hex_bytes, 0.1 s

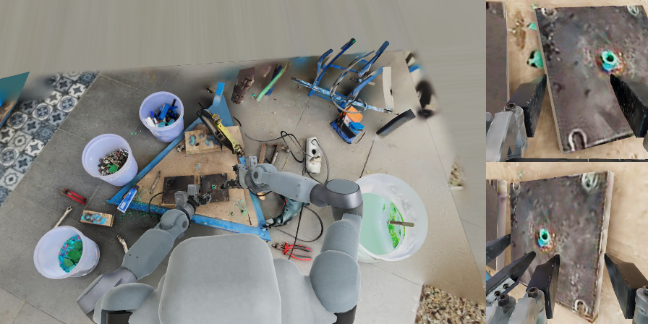R -101 1417 446, -56 82 9, 82 54 19, 42. L -195 1423 430, 27 73 63, 96 -25 -12, 56. Camera 1443, -2 93 37, 100 2 0

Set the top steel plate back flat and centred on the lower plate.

7FB7AF80782A7F97FE9A580984F7FE7D8804801705
